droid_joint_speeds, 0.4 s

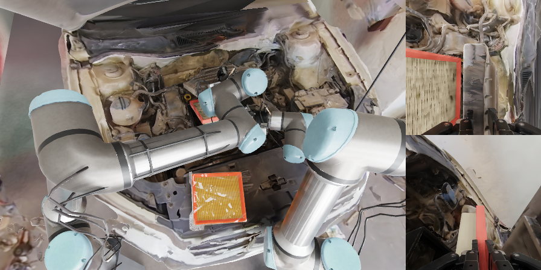R joints 79 -68 129 -161 -13 29, 529 -90 189, 23 95 -22, 36 13 93, 13. L joints 29 -66 82 -114 -46 13, 609 -49 291, 66 25 -71, 67 24 70, 23. Camera -86 24 983, 55 -1 -84, 1 -100 2

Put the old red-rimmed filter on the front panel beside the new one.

[-0.05, -0.12, 0.00, 0.42, -0.01, -0.32, 1.00, 0.00, 0.00, 0.00, 0.00, 0.00, 0.00, 1.00]
